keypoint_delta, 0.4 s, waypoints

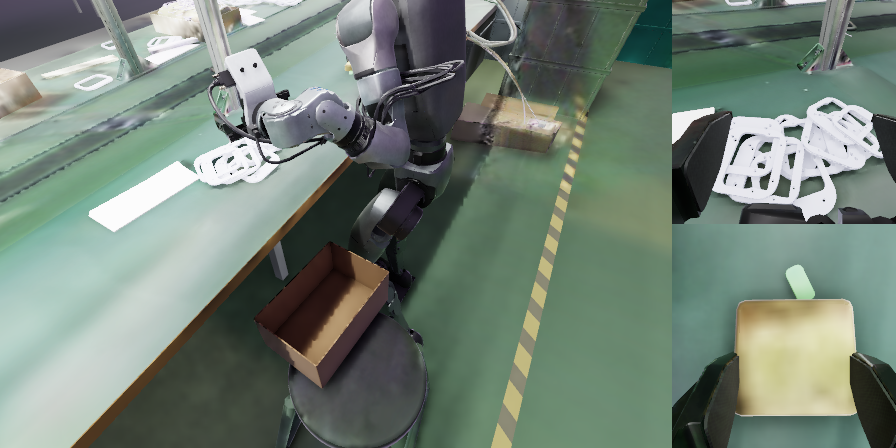R 50 408 1038, -20 90 -39, -89 0 46, 54. L -171 282 539, -56 26 79, 81 -4 59, 82. Camera 424, -3 73 68, 100 4 0

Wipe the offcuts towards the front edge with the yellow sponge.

R460501447487499515555500466
